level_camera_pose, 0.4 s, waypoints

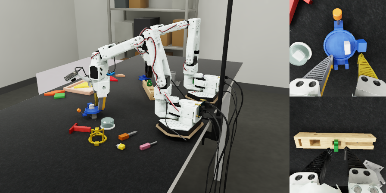R 14 272 970, -2 100 0, -21 -1 98, 15. L -131 305 748, -2 100 1, -37 -1 93, 33. Camera 340, 0 35 94, 100 0 0
R504568492498600500479499598015 L467576437498600501463499593033

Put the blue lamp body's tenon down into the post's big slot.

R504568492498600500479499598014 L467576437498600500462499592000
